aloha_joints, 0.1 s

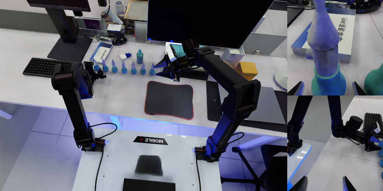R joints 21 103 90 -48 -74 -62, 307 -6 249, -24 94 -24, 97 25 -2, 40. L joints 14 118 38 66 15 3, 470 377 23, 96 -1 -29, -1 -100 1, 55. Camera -156 32 819, 49 2 -87, 7 -100 1
[0.250, 2.052, 0.668, 1.156, 0.253, 0.057, 0.62, 0.372, 1.794, 1.563, -0.833, -1.297, -1.082, 0.46]

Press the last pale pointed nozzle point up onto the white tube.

[0.278, 1.919, 0.545, 1.150, 0.276, 0.063, 0.62, 0.374, 1.799, 1.576, -0.841, -1.324, -1.098, 0.47]
